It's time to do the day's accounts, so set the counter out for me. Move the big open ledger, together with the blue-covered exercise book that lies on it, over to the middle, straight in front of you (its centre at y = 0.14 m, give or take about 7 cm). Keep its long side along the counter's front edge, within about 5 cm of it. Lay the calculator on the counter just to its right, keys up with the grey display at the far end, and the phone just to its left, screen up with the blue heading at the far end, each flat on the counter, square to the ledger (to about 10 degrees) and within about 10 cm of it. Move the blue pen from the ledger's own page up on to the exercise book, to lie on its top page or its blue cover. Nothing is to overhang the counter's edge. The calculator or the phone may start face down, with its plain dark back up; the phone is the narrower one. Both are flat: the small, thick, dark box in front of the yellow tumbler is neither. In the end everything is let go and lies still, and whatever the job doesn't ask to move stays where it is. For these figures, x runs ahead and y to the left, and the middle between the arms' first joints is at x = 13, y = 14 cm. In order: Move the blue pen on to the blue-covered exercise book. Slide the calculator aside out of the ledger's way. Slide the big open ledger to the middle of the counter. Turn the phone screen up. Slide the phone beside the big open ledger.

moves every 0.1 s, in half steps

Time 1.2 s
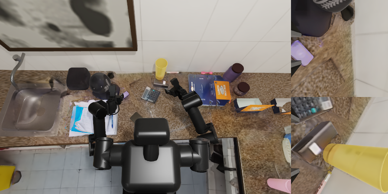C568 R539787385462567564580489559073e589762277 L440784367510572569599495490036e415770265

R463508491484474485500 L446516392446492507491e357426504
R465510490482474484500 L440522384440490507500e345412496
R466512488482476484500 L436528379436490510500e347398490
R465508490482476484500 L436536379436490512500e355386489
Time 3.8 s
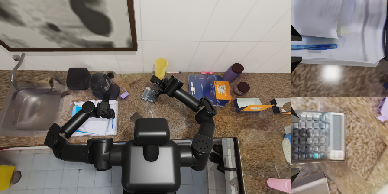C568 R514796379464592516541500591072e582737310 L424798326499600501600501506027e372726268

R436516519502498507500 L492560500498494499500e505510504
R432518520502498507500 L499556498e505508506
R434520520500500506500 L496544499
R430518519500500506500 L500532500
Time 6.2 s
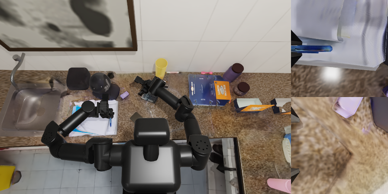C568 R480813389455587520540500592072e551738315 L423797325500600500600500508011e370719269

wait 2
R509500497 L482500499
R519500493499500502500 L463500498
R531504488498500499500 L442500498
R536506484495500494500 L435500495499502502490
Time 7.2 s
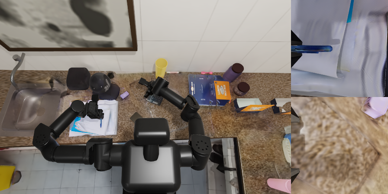C568 R495814383467593514540501592072e561737315 L403797324501600500600499506011e367707264

R564502475491500481500 L431502494
R564502473491500481500 L430502496
R566502476492500479500 L437510496
R564502473492498479500 L443516496499502502490
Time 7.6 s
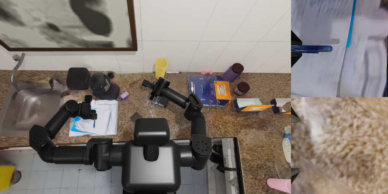C568 R508815377480598507540501592072e566735316 L390798324500600501600500505011e366703263

R566502476494498479500 L460524494
R566502476493500481500 L474528496
R566502474492500483500e527476506 L488526497
R566500474492500483500e529474507 L493522496
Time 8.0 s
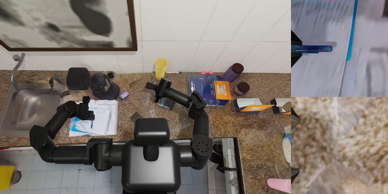C568 R520816371493600501540502592072e571732317 L385803324500600501600500504011e367704263

R572498482496508484500 L497512497498500499529
R568500482497514489500 L501506498498500499529
R565502484497524495500 L501502498500500500524
R565504484498534499500 L500500500500500500507
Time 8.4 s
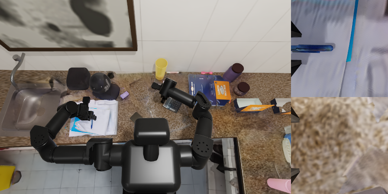C568 R534815369500600501551499586072e577731315 L385804323500600500600500504039e367705263

R564504481498540501500 L499482498
R564504475497540503500e546494484 L501464498
R564500479499538502500 L489440503502506501500
R568496482500538500500 L480430505502514501500
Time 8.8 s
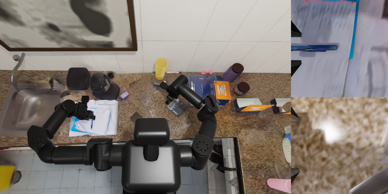C568 R546815364499600500572500569072e586732311 L384796323501600499600499501039e366701262

R541500483498524499500 L482448505502510501500
R542504477498526499500 L477476508502518501500
R547502468500532500500 L465494504500530500500
R563506456498540501500 L462498508502534501500
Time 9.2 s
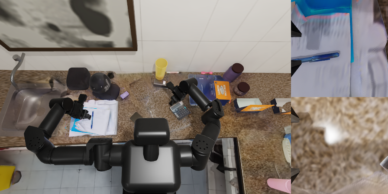C568 R554814361500600501583499556072e592734307 L379792323500600499599500487039e366699262

R556508450498540501500 L463500506502534501500
R553510447498540501500e571496442 L462502501500534500500
R552510442498538501500e576482439 L462504501500534500500
R555506439499536496500 L461506497498534499540
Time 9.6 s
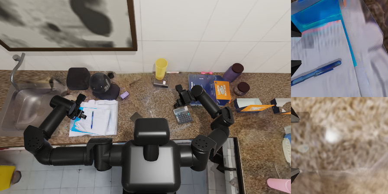C568 R565815351499600501596501526072e606735294 L370792325500600501592500460045e366696260

R546506436499536498500 L460508493498534501540
R535508431496532499500 L459510492498534501540
R530506432498528499500 L459510492496534501530
R518504439498516499500 L454508493498534501519
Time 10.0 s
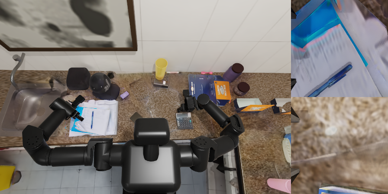C568 R571815339499600501600501505072e616733281 L362793326500600501578500438095e367691259

R510504445498506499500 L454508493498534499509e505470504
R501502461 L453508490498532501500
R502502471 L450508492497532503500
R502494494 L454510493498534501500
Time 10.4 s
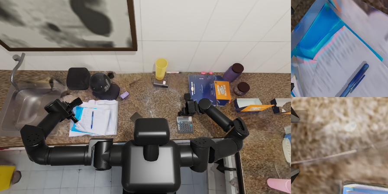C568 R572815332499600500600501503072e620730276 L353794326500600501560501420100e367687259

R500488513 L454508495498534501500
R500458515 L456508495498530501500
R500434508 L459508498498528499500
R503444505 L472508496498520499500
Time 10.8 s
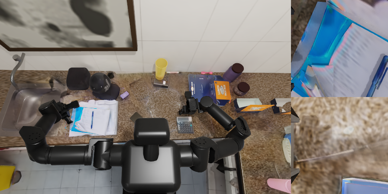C568 R572807333499600500600501503072e621728276 L345795326500600500541500409100e367689260

R498450487502496501534 L471506498500520500500
R492446471500492500534 L471506500500524500500
R493452473501494498525 L471506498500520500500
R493466473502494499508 L473506498500520500500
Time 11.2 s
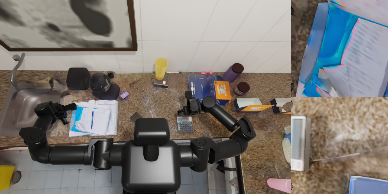C568 R570798329499600500600501506106e623724274 L340796326500600500528501404100e367692260

R493476469502494501500 L473506500498520499500
R494480469500494500500 L475506501498518499500
R496488478 L485504502501512498500
R496490484500496500500 L487502500501510498500
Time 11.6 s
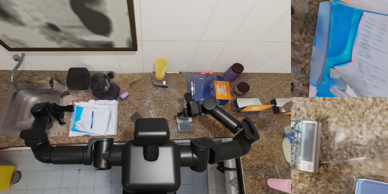C568 R569794324499600501599500510106e625720271 L335796326500600500514500401100e366697261

R497492482e507480496 L487502500500510500500
R496492484e507480496 L489504503502508501500
R500490487500496500500 L491502503500508500500
R497492489 L491502502500508500500
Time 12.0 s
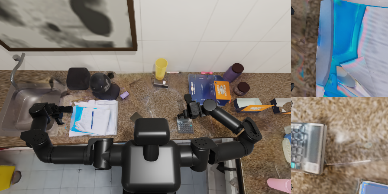C568 R568792321499600500599501512106e626717270 L333797326500600499508499400100e366701261

R498492487 L493502504502508499500
R497492489500498500500 L491500503500506500500
R500496492 L495500503
L501500504
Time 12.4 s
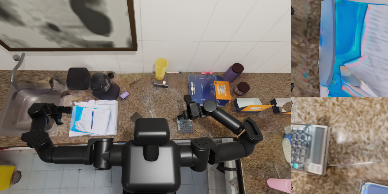C568 R568791319499600500599501513106e627716269 L331797326500600499504499400100e366703262

hold
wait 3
R479500500500496500500 L506508502502502499500
R461500499500490500500 L512514503
R438498498500486500500 L518528501500504500500
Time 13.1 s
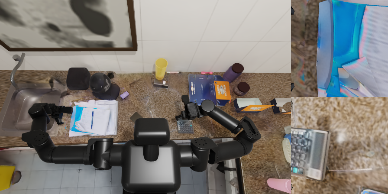C568 R563791319500600500598500517106e625719272 L333798327500600501503501400100e366704262

R431496501500486500500 L526536504
R425496501499484502500 L532542505499504498500
R427496499499484502500e472518552 L529544507501506498500
R427496499500484500500e469508556 L527544508
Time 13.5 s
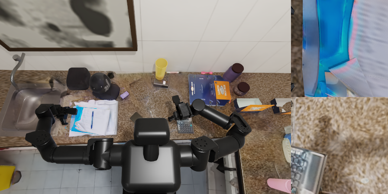C568 R549791318500600499596501528106e619725281 L338806328500600501500501400100e367709262

R430492502502484501500 L523544507
R429494502502484501500 L518540503
R431496501500484500500 L514536502
R429496500500484500500e457498560 L510524501
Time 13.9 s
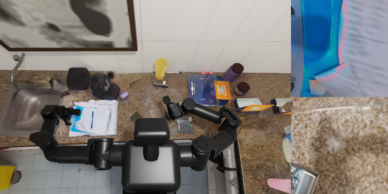C568 R535790318500600499593501538106e611729292 L341814329500600501500501400100e368713263

R429496502500486500500e455488562 L515516500
R434494506502484499500 L515506500
R432494503502484501500 L519504499
R431496501500484500500 L523502499
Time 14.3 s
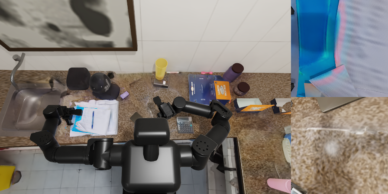C568 R522789318499600500588501548106e601729302 L343815329500600501500501400100e368713262

R429496500500484500500e441478560 L526502497
R431496501501484498500e439468559 L529502492
R436494504503484497500 L532502491
R432494503502484499500 L533504489
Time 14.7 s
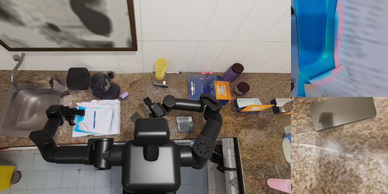C568 R508789318500600500582500557106e589725313 L348815328500600502500502400100e367709262

R431496501500486500500e431472544 L533504489498504499500
R431496501500486500500e429460544 L535502487
R438494507503484497500 L535502487
R461496505502490499500 L522502490
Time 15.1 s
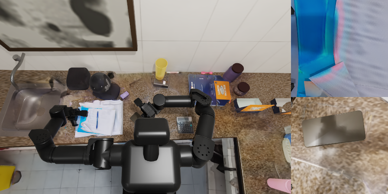C568 R495788318500600499576500565106e576721320 L353815327500600501499501400100e366706261

R464498502502492501500 L519502493
R462498501500492500500e454454522 L519502493
R458498500500490500500e447442524 L523504492
R480496511506494495500 L517504492
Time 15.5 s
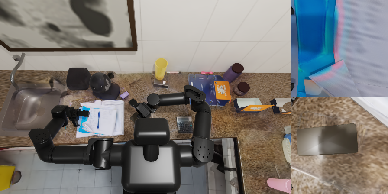C568 R488788317499600499572501569106e567715323 L356815326500600501499501400100e366704261

R484498506503496497500 L512502495
R482498503501496498500 L509502497
R480498503e472468509 L509502497
R483498501500496500500e475466507 L510502495
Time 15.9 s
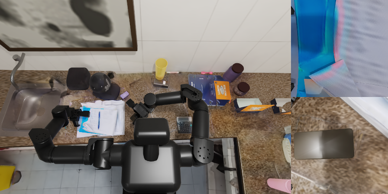C568 R484788317500600499571501571106e563712324 L357815326500600501499501400100e366704261

R488498507 L510502495
R488500505502496499500 L510504495
R485500500 L509504497
R489498501 L507504496
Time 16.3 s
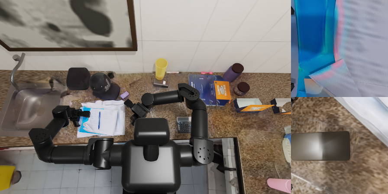C568 R481788318500600500569500572106e559710325 L357815326500600501499501400100e366703261

R495498503 L507502496
R499500504 L507502496
L507502496
Re498488501 L503502497
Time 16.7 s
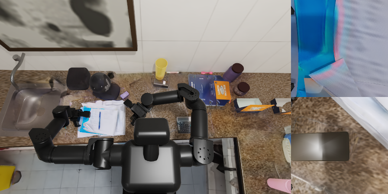C568 R481788318500600500569500572106e559710325 L358815326500600501499501400100e366703261

Re498488501
hold
hold
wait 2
R497518503
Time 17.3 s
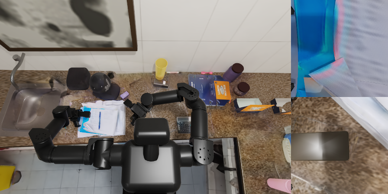C568 R481788318500600500569500572106e558709325 L358815325500600501499501400100e366703261

R491534510499498502500
R488552513
R485562514
R486566513498498499500
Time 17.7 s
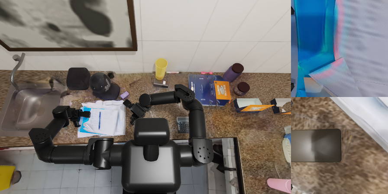C568 R478798321499600500568500573106e554714324 L358815325500600501499501400100e366703261

R486566511e473556486
R486564511e476562482
R486566504
R489558501
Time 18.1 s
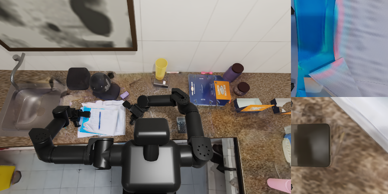C568 R475810324499600500568500574106e549724322 L358815325500600501499501400100e366703261

R496552499
R501540496e492538485
R501528496e496536484
R500514494496500501460
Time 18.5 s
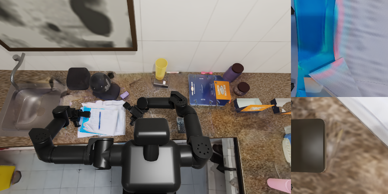C568 R475817324500600500567500574103e548729319 L358815325500600501499501400100e366703261

R499506498498500499460
R498502499500500500460
R498500499500500500460
R500500500500500500460
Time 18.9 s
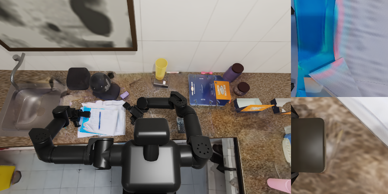C568 R475818324500600499567500574079e547730319 L358815325500600501499501400100e366703261

R500502500500500500460
R500502500500500500460
R500486500
R500470500
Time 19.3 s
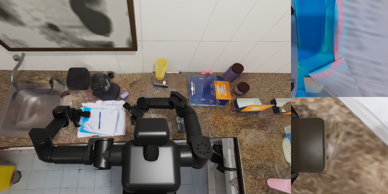C568 R475816323500600499567501574079e548729319 L358815325500600501499501400100e366703261

R499446502
R498430506
R498426508e518478509
R498428508e516476509
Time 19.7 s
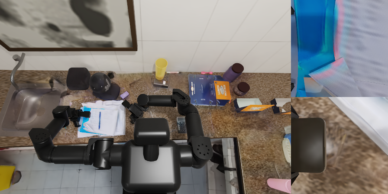C568 R475804323501600499567500574079e550725321 L358815325500600501499501400100e366703261

R497458503
R498484506
R501498504
R501498502
R501496502
R501496502
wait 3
R501490502505498512490 L508500500500502500500
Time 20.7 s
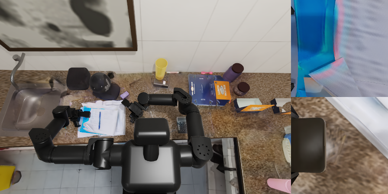C568 R475800324498600500567501574079e553723322 L359815325500600501498501400100e366703261

R505482504510494522490 L517500499
R512474501514492531490 L528500498500506500500
R511470497515492536490 L532500497500508500500
R514470496515492536490 L541500495500508500500
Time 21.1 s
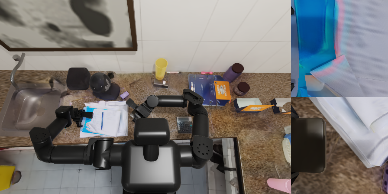C568 R477794326476597511562506578079e569726320 L364815325501600501494501400100e366702261

R514470496515492536490 L545500497500508500500
R513470498515492536490 L551500496500508500500
R515468498517492534490 L551500498
R516470496517492534490 L557500498
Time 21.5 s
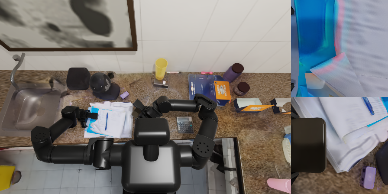C568 R479788326452585521554510583079e586729312 L374815324500600501491501400100e366701261

R516470496515492536490 L561498499
R518472497515492536490 L566498501
R518472497517492534490 L565498505
R520476495515492534490 L565498505
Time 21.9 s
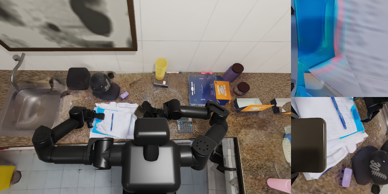C568 R482780327430567527545512588079e602731301 L386815323500600500491500400100e366704261

R520478495515492534490 L566498503
R524480497515492534490 L566498503
R523482494513492533490 L566498503
R524486497513492533490e539514432 L566498501501498498500
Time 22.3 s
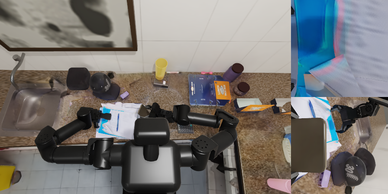C568 R485774328414543528536511593079e613732288 L399815323500600500491500400100e367710261

R526488497513492533490e529518438 L566500501
R529492500513494533490 L568500501501496498500
R529494500513494533490 L566500501
R520504497507496519490 L544498500
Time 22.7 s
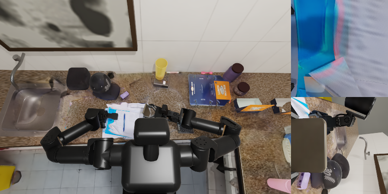C568 R489770328406520527529508595079e616734279 L409815322500600500493500400100e369719262

R519506499506496516490 L535498502
R517492499510494522490 L531498501502496501500
R518500501509496519490 L539500501
R511504499505496512490 L525500501
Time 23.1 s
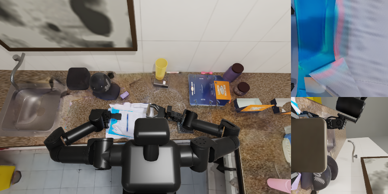C568 R494769329403505524524505597079e616737276 L417815322500600500494500400100e370725262

R511500499505496512490 L518500503
R513494500508496517490 L516498503
R513498500508496517490 L518500501
R513500500506496514490 L516500501
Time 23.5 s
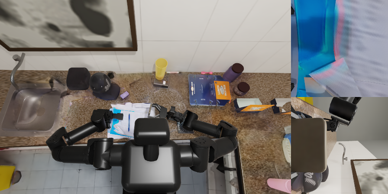C568 R496768329403494522522503598079e614740276 L419815322500600500494501400100e371727263

R506500500503498509490 L512500501
R506500500505498510490 L512498501500498500500
R511496499506496514490 L512498501
R508500500505498512490 L512500503
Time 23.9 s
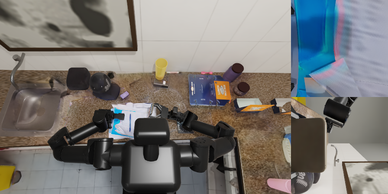C568 R498767329403484519519500598079e612743276 L422815321500600500494500400100e372729263

L505500504
hold
hold
hold
hold
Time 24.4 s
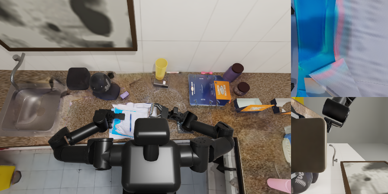C568 R499767329403483519519500598079e611744275 L423815321501600500494500400100e373730263

hold
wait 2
L508500502
L518500503
L534500504501498498500
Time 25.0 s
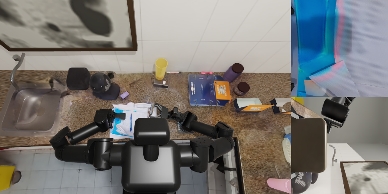C568 R498767329403483519519500598079e611744275 L424815322500600500495500400100e374732264

L543500504
L555498506
L560498507501498498500
L566500509
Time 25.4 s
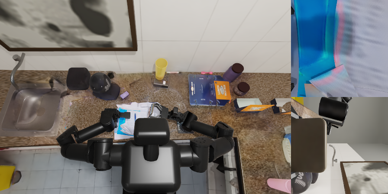C568 R498767329403483519519500598079e611744275 L434815323500600501497501400100e379740268

L568500510
L566500509498500499500
L564500508
L557498511501500498500
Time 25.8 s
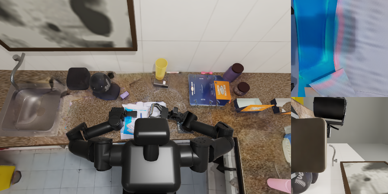C568 R498767329403483519519500598079e611744275 L444815324500600500498500400100e386747275

L550498508
L534500506
L526500504500498500500
L504490501501498498500
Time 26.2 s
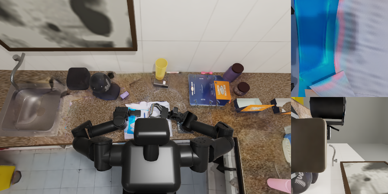C568 R498767329403483519519500598079e611744275 L452815326501600500499500400100e391750278

L489482501500502494500
L483464501500502479500
L489452501497502468500
L493446502498502466500
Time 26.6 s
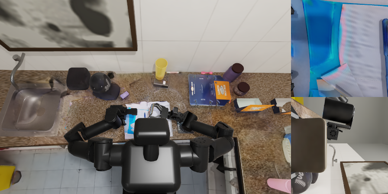C568 R498767329403483519519500598079e611744275 L452807325518598497496498400100e385746272

L499450504498502464500
L512460503498502464506
L519466506498500466506
L532474505496502465505
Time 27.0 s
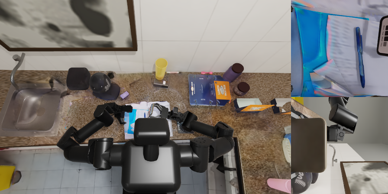C568 R498767329403483519519500598079e611744275 L456799326541591495493497400105e380743265

L540476507496502463500
L544478507496502463500
L546478507496502463500
L547478510494502463500
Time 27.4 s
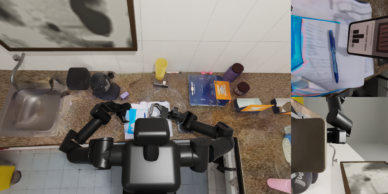C568 R498767329403483519519500598079e611744275 L467793327566574490489496401106e383748262

L547478510494502463500
L548478508496502463500
L548478508496502463500
L548478508495502461500
